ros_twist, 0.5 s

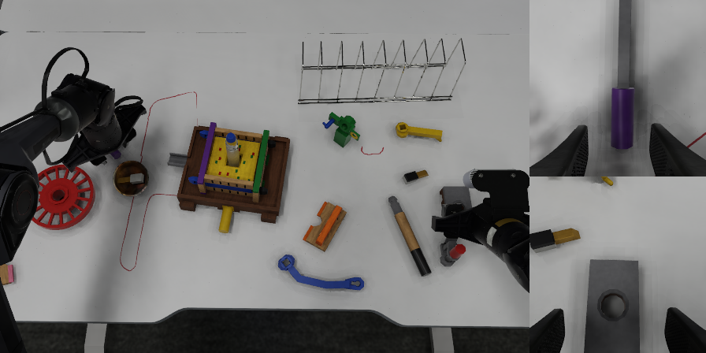R 299 -341 61, 60 0 -80, 1 -100 1, 69. L 420 285 29, 15 14 -98, 71 -71 1, 42. Camera -7 -10 853, 42 1 -91, 2 -100 -1

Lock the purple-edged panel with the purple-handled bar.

right_twist: {linear: {x: 0.000, y: 0.000, z: 0.000}, angular: {x: 0.00, y: 0.00, z: 0.00}}
right_gripper: {position: 0.070}
left_twist: {linear: {x: 0.003, y: 0.003, z: -0.020}, angular: {x: 0.00, y: 0.00, z: 0.00}}
left_gripper: {position: 0.042}
